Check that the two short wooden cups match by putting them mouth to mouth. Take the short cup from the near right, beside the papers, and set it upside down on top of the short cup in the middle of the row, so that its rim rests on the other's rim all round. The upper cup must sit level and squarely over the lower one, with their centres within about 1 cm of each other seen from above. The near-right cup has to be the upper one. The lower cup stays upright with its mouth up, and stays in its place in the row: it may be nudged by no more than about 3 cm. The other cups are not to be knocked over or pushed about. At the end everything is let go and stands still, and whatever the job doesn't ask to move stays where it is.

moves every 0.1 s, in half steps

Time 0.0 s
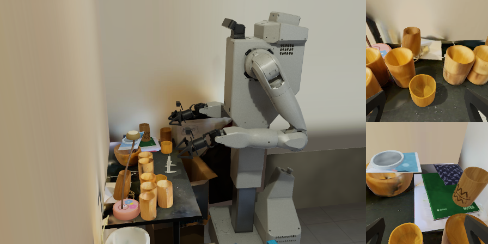C521 R475687760407535489489501599090e634677773 L490687640407536489489500599089e648677664

R511504493501498492500
R522514484504496482500 L504506498
R537542472505494472500 L504506498
R550570465506492466500 L502504498
R552594469508492465500
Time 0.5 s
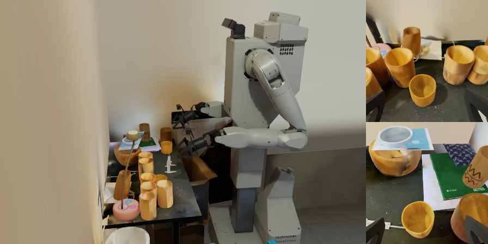C521 R482695754416552486485501599090e635677773 L490687640407536489489500599089e648677664

R545602475510492465500 L502504498
R520598486507494473500
R494588495504496482500
R480558500503498492500
R478530498
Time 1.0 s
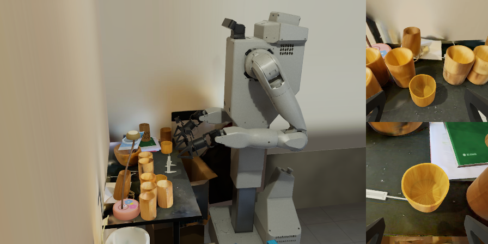C521 R485715751427567486482500598090e632678774 L490687640407536489489500599089e648677664

R488510499e484506514
R496504500e492502515
R500504504
R500504502
R500504502
R500504502
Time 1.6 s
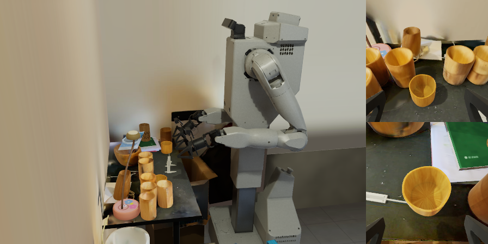C521 R484716750427566486481500598090e631679775 L490687640407536489489500599089e648677664

R500504502
hold
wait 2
R492518499
R486536497
R476556495
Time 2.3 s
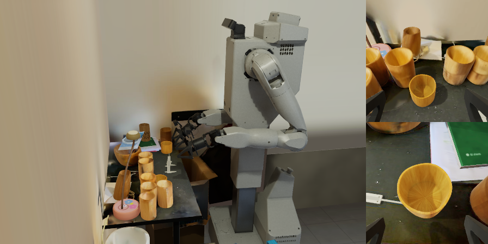C521 R482721750426566486481500598090e629679775 L490687640407536489489500599089e648677664

R469562493
R459544490
R451520489
R453500487
R461496490
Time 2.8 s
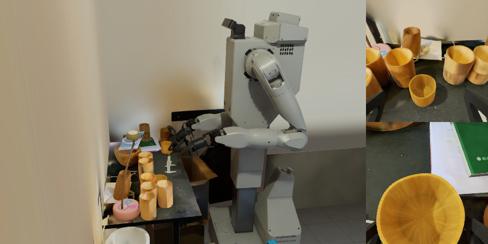C521 R472728749426566486481499598090e619683774 L490687640407536489489500599089e648677664

R481498492498500500469
R495502493498500498469
R503502494500500498483
R504504496500500498485
R504504496500500498485
R505504494498500498485
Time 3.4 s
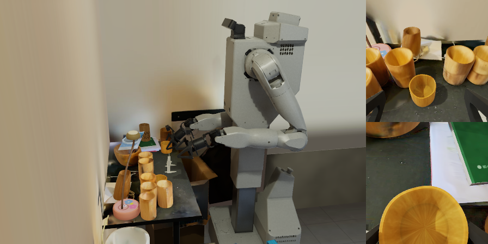C521 R470728749426566486481499598074e617683773 L490687640407536489489500599089e648677664

R504504496
R504504498
R502504498
hold
R502492498 L500496504506504501500
R502482498 L499494506512506501500
R500454496 L500486514524514503500
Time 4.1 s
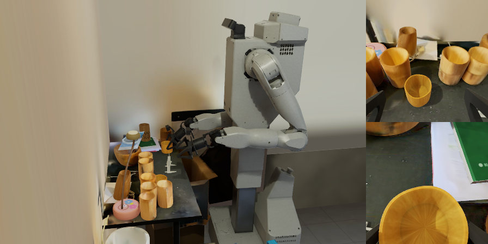C521 R471726748428568486481500598074e617683773 L490686642407536496493493600089e647677664

R499430492 L500480520534520504500e499502476
R497398474495494510490 L499472528544524505500e493504473
R501382454492490515490 L498470534550528505500
R505376432485480527490 L498470538552528506500
R511380421478472532490 L493470544550528505500
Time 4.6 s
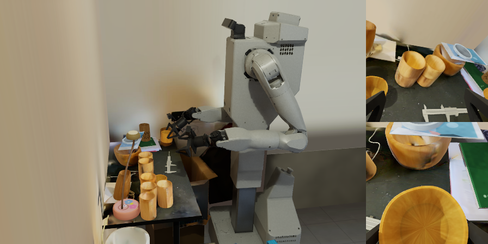C521 R472701735423557472470506595074e619683773 L491679651409526532517453587089e645678660

R513388417476468538490 L495478542548528505500
R513390419476468540490 L496476540548528505500e476510477
R513388415474466539490 L496482538548526505500e477508471
R513386413473464541490 L496486538548528505500
R512394411471464543490 L495494542550530503500
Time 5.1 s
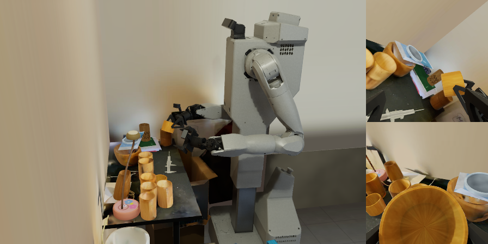C521 R476675712424520438439512578074e618682781 L491673661420500560538423551089e639680656

R510398409471464545490 L495496544552530504500
R507422412469462545490 L495498544552530506500e469508467
R507442420469462545490 L495500542554530506500e469508456
R502470446471464545490 L498506534550530503500
R500482464471464545490 L494504519550528503500
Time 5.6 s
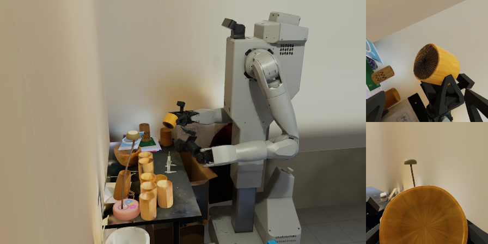C521 R481660692449478417415503552074e607684781 L491673672438467571549413503089e632682651

R496492483469464543490 L492496521544524505500e458506457
R490492499469464543490 L489498525534520504500e463502448
R489490505473468541490 L488494517516514502500
R487492507476472538490 L479484504506504501500
R489488505483482526490 L482484516e483498470
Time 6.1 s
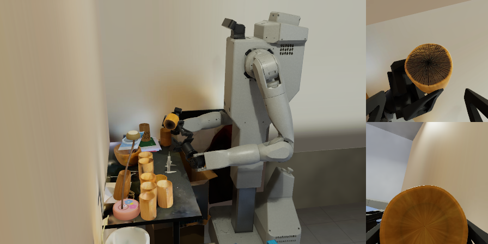C521 R482660689493444417405479522074e585686780 L488671677448447567549417473089e624683644

R488490503490490517490 L488484521e488496462
R496490504493496509490 L497492510
R496496504 L495494487
R498496504 L498496498
R498494504 L500498504
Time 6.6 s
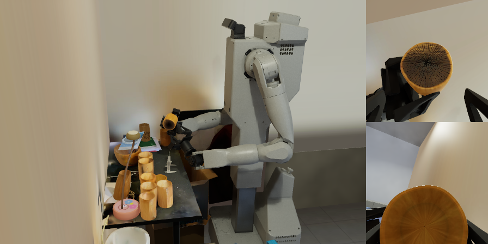C521 R481660690499442419405475519074e580685779 L487670679449448568548417472089e623683640

R498494504
R498492504
R500494502
R498496502
hold
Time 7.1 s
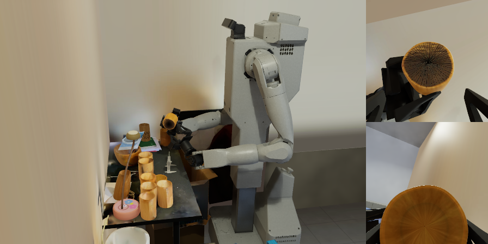C521 R481660690499441419405475519074e580685779 L487670679449447568548417472089e622683641

hold
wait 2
L493488509
L484476518
L470460533e471504493
L459452544e458506493
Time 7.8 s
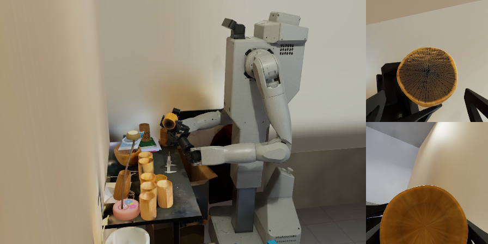C521 R481660690499441419405475520074e580685779 L483665685448448568548417472089e620684641

L463458540
L470464521
L483482510502500502469
L493492505502500502469e489496475
L502500502502500500482e497496472
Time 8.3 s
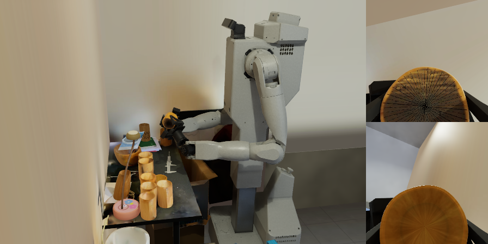C521 R481659690499441419405474520074e580685779 L477659689448447567549417472074e613685641

R502502498 L506502501500502500485
L506502501498504500485
L504502502500502500485
L504502502
hold
hold
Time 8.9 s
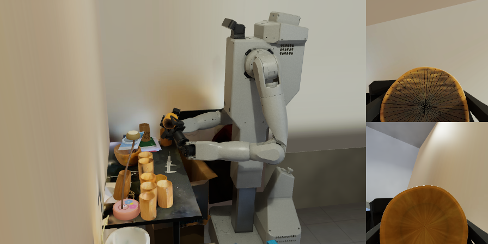C521 R481659690499441419405474520074e580685779 L478659688449447567549417473074e613684638

R500500500502500500517
R500500502502500500517
R500500502500500498513 L498500496
R504502496 L495502489e495494473
R502502498e510502483 L489506469e490492459
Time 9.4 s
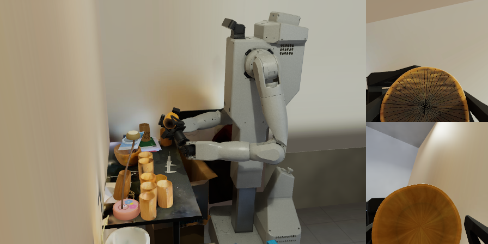C521 R481659690499441419405474520089e580685779 L479659689450446568549418470073e613684636

R502500498e510502481 L484512444
L479512415486492498490
L486514410474490497490
R500502502502504498500 L505512420452486495490
R500504502505508494500 L520510428436480493490e553454399
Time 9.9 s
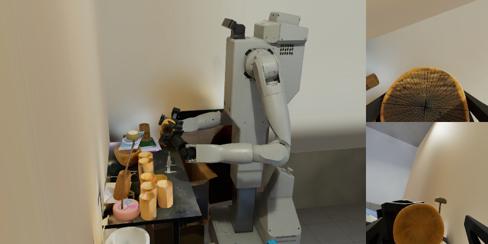C521 R480659690497442419405476521090e583686777 L476662671443465574548412495073e615679622

R504514498511516487500 L534516431430478492490e569446401
R507524495514522481500 L538526430429478490490
R517538494516524480500e582502487 L540536432431480490490
R519548494516524480500 L539540436432480493490
R521556492515526477500 L537550436433478491490
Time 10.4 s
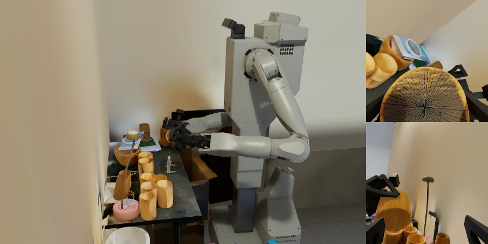C521 R481667690471455415409486538090e597686776 L483671653428517567535426557073e630666603

R523562492515526477500 L537554436435478489490
R523562492514524479500 L533554439437474487490
R521562494514524479500 L528550445439470485490e538486504
R517560494516524480500 L524544462439468487490e524506523
R519560494516524480500 L517544474441466490490
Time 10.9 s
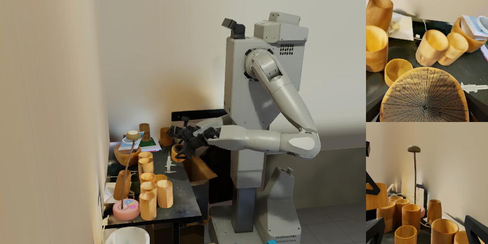C521 R485682688446474420418496556090e615684771 L491687638421556523507470595073e639661601

R521562494514524479500 L509546491447466490490
R521566492512524481500 L499544494451466493490
R521558490507514487500 L488538499472470499490
R513530493503504494500e504498521 L488518501494484503490e488524533
R506526499502502498500e493502529 L491526489496484502490
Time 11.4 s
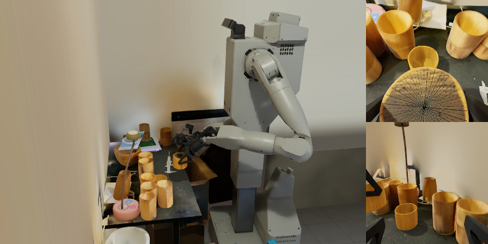C521 R490694685434486426425501566090e624681767 L492697638423562489485498599073e637669612

R499518508 L487534487494488501490
R495514510 L479540494500492502490
L478530496
L479518492
L485504492
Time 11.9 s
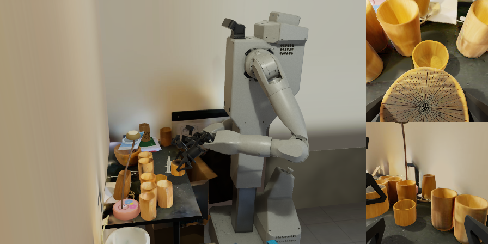C521 R490697686434487426425500567090e623682770 L489706636424563485481500598073e635671614

L490496495
L496494498
L496496498
L498496498
L498498498
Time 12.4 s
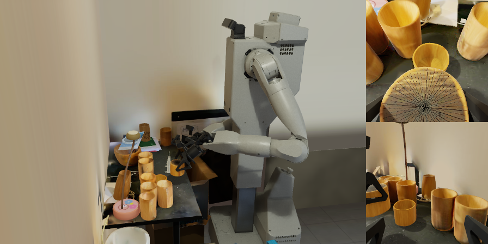C521 R490697686434487426425500567090e623682770 L488705636423562485480499598073e633672614

hold
L484502498
L468506497
L440510496
L420514491
L411514490
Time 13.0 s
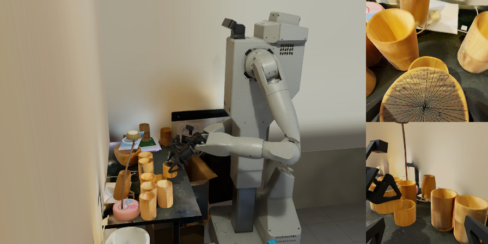C521 R490696686434487426425500567090e623682770 L476708636423562485480499598073e624675616

L411512490
L438512493
L464512496
L488512499
L500518504
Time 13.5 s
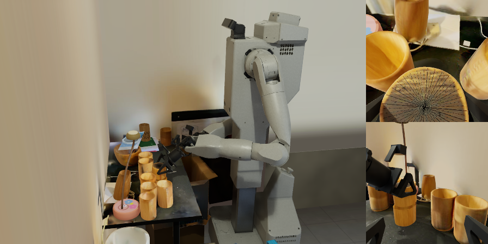C521 R490696686434487426425500567090e623682770 L464710634422561484480499598073e612678617

L502516500
L502510500
L502506500
L502506500
L502504500
L502504500
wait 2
L502502500500500500517
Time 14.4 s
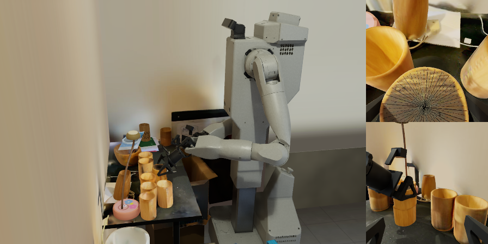C521 R490696686434487426425500567090e623682770 L465711634422561484480499598075e613678618

L502502498500500500517
L506494499500500500514
L512488497
L530468503
L544448507
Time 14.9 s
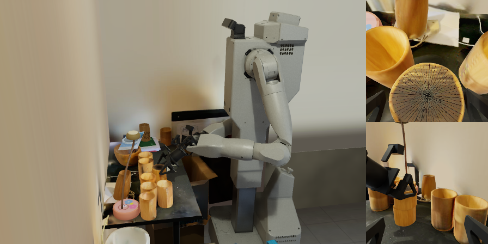C521 R490696686434487426425500567090e623682770 L468707635422561484480499598089e615677618

L553438512
L555440508
L546454503
L532466501
L518484500
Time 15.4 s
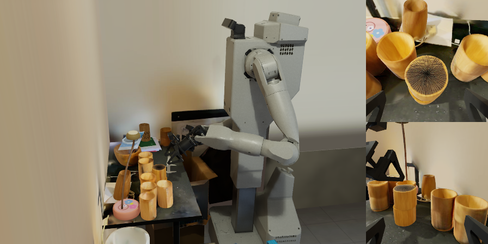C521 R490696686434487426425500567090e623682770 L478695637422561485480499598089e624675617

L508496497e503494488
hold
L500500496
hold
hold
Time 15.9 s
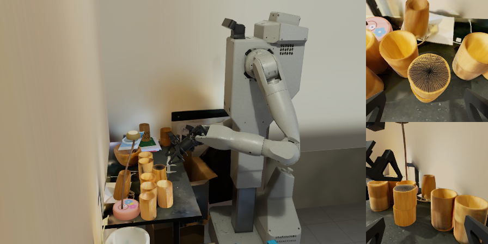C521 R490696686434487426425500567090e623682770 L478695636422561485480499598089e624675615

hold
hold
hold
hold
hold
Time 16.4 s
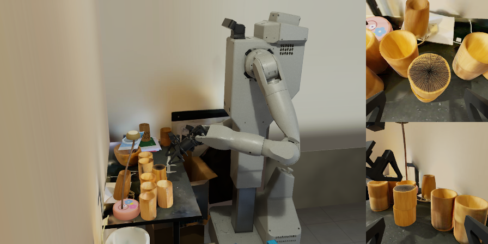C521 R490696686434487426425500567090e623682770 L479695636423561485480499598089e624675615

hold
hold
hold
hold
hold
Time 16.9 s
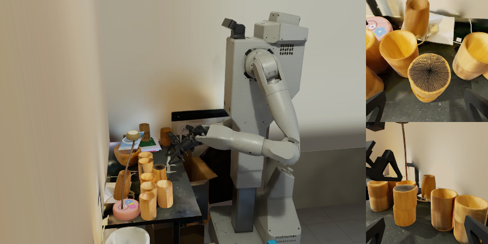C521 R490696686434487426425500567090e623682770 L479695636423561484480499598089e624675615

done
